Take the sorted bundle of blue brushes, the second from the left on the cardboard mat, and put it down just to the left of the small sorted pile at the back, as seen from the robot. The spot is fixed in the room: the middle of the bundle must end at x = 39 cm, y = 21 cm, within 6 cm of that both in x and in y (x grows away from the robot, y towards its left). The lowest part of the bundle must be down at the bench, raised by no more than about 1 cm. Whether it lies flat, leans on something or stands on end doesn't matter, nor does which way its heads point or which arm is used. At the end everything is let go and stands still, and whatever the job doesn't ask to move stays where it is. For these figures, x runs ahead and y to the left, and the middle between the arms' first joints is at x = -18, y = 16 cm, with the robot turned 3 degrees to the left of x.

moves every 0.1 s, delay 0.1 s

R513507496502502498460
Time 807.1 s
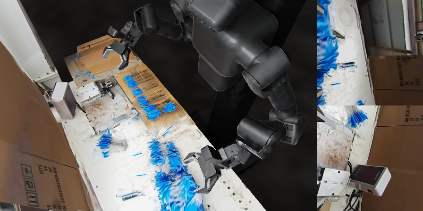C555 R437728468444558442427499569107e540720524 L520728329421557478474501597107e625718387

R526514492503504496460
R524512490502503496460
R524512491502503495464
R528514490503504495478
R530515488503503495488e518496499
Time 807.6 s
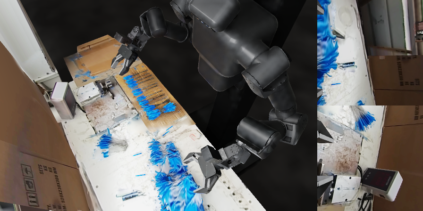C555 R447734465443565449433499574051e546719522 L520728329421557478474501597107e625718387

R532515488503503494500e518495499
R532516490503504494500
R530514488502504495500
R531515489503504495500
R533516488503504494500
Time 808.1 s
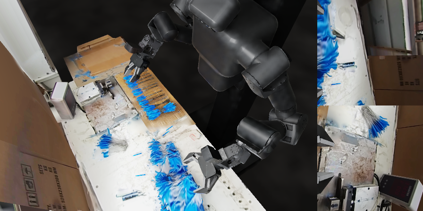C555 R462741460445572458439500579044e556718519 L520728329421557478474501597107e625718387

R532515488502503494500
R531515488502504494500
R532516489503505494500
R532515488503504494500e514492502
R530515492503504495500
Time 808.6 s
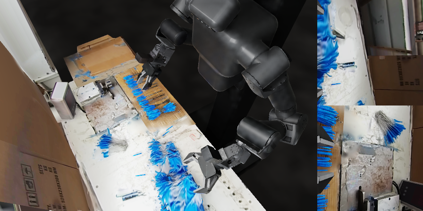C555 R476748455449579466445501584044e566715514 L520728329421557478474501597107e625718387

R529516492504504495500
R529516492503503494500
R517510494501502496500
R515509496502502497500
R514508496502502498500
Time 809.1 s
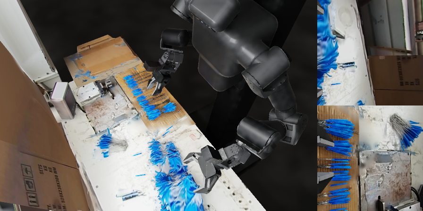C555 R489755451454585474452501588044e571711516 L520728329421557478474501597107e625718387

R516508494501501497500
R513506496501501497500
R510505497
R507504497501501499500
R507504498e495500507
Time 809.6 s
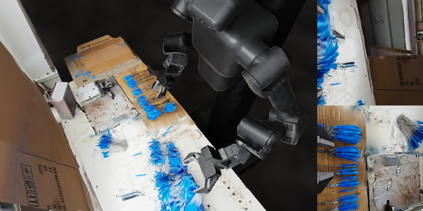C555 R495758449456587477454500589044e572710517 L520728329421557478474501597107e625718387

R507504497500501498500e493501510
R505504500
R503503500
R504503499501501499500
R503502500
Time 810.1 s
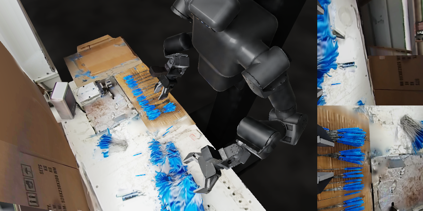C555 R497760448457587478455501589044e571710519 L520728329421557478474501597107e625718387

Re493501507
Re492501509
R498502502
hold
hold
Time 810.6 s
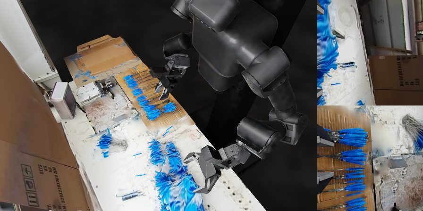C555 R498760448458588478456501590044e569710521 L520728329421557478474501597107e625718387

hold
R503513497
R506524496
R509521496e485499519
R506517499e483501518
R501517500
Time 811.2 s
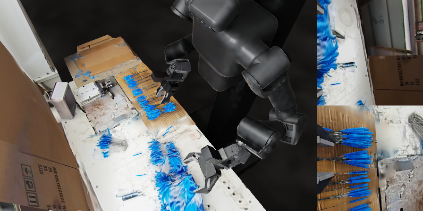C555 R500767447457588479456501590044e566710525 L520728329421557478474501597107e625718387

R501516499
R501512499
R501509500e486501510
R501508500e484501512
R500507500
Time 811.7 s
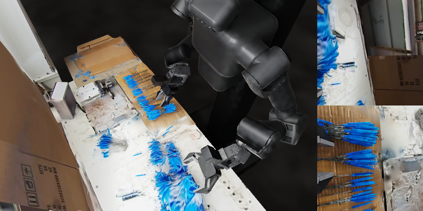C555 R500773447457588479456501590043e561710530 L520728329421557478474501597107e625718387

R501506499
R501506499
R501506499e490501506
R501505500e488501507
R500502500
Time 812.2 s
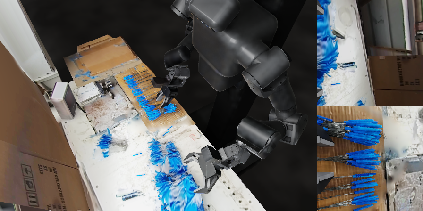C555 R500776447457588479456501590043e557710532 L520728329421557478474501597107e625718387

hold
hold
hold
hold
R501500500500500500460
R501500500500500500460
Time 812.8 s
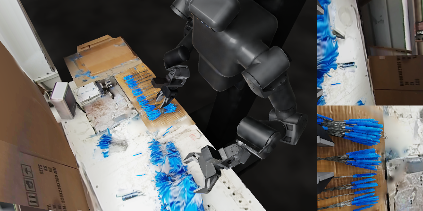C555 R500777447458588479456501590040e556711532 L520728329421557478474501597107e625718387

R500500500500500500464
R500500500500500500464
R500500500500500500465
R500484500
R500468500
R492459491
R485457485
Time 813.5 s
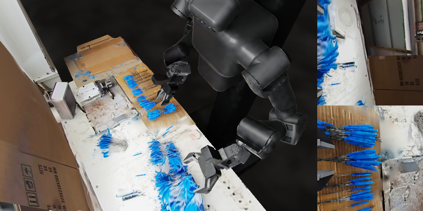C555 R500769447458589479455500589036e556711531 L520728329421557478474501597107e625718387

R486472488e493513482
R491490495e492504499
hold
hold
hold
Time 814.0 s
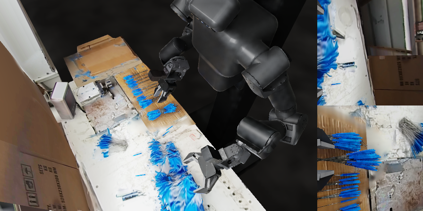C555 R496760443457588479456501590036e555716524 L520728329421557478474501597107e625718387

hold
R492497488
R484493476
R481492474
R481494474e472516476
R480495472500499501490e466515477
R478495469
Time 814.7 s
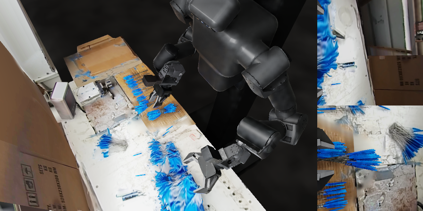C555 R490758433458588479456500590036e548722512 L520728329421557478474501597107e625718387

R486495478
R487496478e474506486
R483498474e466506484
R478497469
R486497479
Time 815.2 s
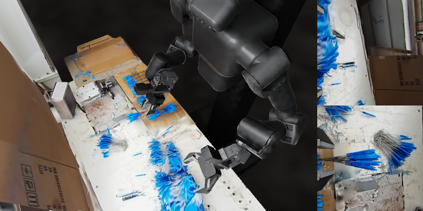C555 R482756421458588479455500589036e535727502 L520728329421557478474501597107e625718387

R487498479
R482500475
R479498469499499500490
R487498480
R487499480
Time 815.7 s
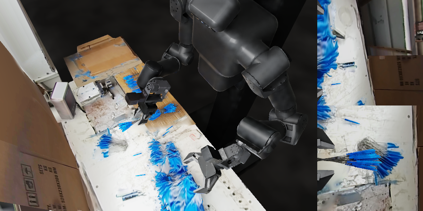C555 R473756408458588478454500589036e526727487 L520728329421557478474501597107e625718387

R484502473
R480500468e465493482
R487499479e472494491
R486501480
R483505474
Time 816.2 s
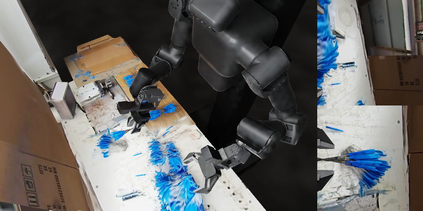C555 R465757396458588478454501589036e514725481 L520728329421557478474501597107e625718387

R480504469e470487480
R488501480500499500490e473490492
R486504482
R483508476
R481508471
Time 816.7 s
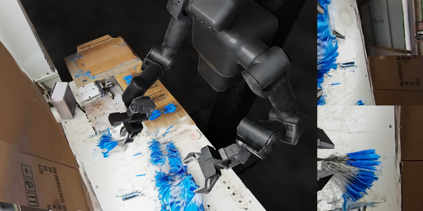C555 R458760384458588477453501588036e503719474 L520728329421557478474501597107e625718387

R488504480e478486489
R488508482e478485490
R483516479
R482516478
R490509484
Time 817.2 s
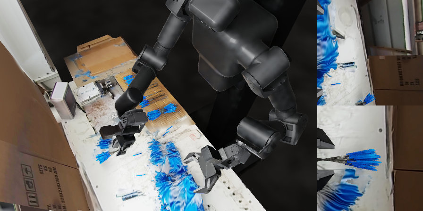C555 R450765374458588477454501589036e494713466 L520728329421557478474501597107e625718387

R492511491
R495515492
R496514494
R496510494
R497508495
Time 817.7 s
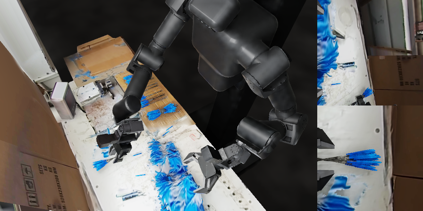C555 R446773368458588477454501589036e489706460 L520728329421557478474501597107e625718387

R498507496
R499506497
R498505497
R499504497
R498504497
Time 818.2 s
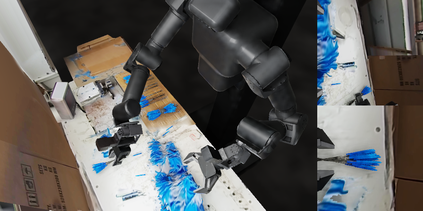C555 R445776367458588478454501589036e487703457 L520728329421557478474501597107e625718387

R499504496
R499502498
hold
hold
hold
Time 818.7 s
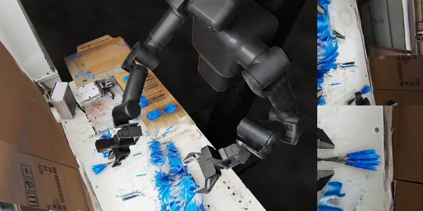C555 R444777366458588477453501589036e485701456 L520728329421557478474501597107e625718387

hold
R501501500500499500516
R501501500500499500516
R501501500500499500513
hold
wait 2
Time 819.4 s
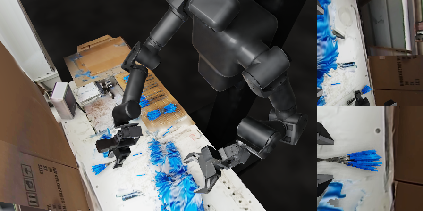C555 R445778366458588477453501588050e485701457 L520728329421557478474501597107e625718387

hold
R500478500
R500457500
R503446502
R509444508
R507468506
R502490500
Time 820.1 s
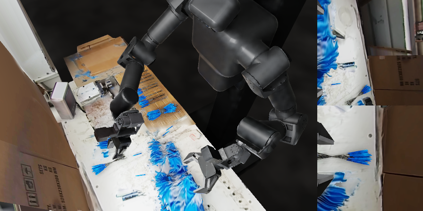C555 R447757369458588477452500588050e480701463 L520728329421557478474501597107e625718387

hold
hold
hold
hold
hold
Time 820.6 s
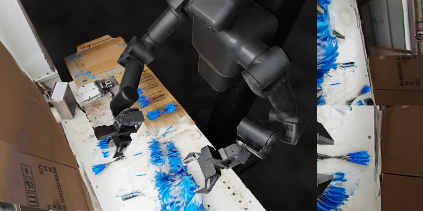C555 R447756369458588477452501588050e480701464 L520728329421557478474501597107e625718387

hold
hold
hold
hold
hold
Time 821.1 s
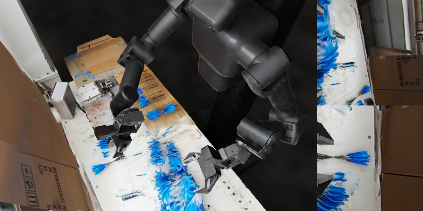C555 R447756369458588477452501588050e480701464 L520728329421557478474501597107e625718387

hold
hold
hold
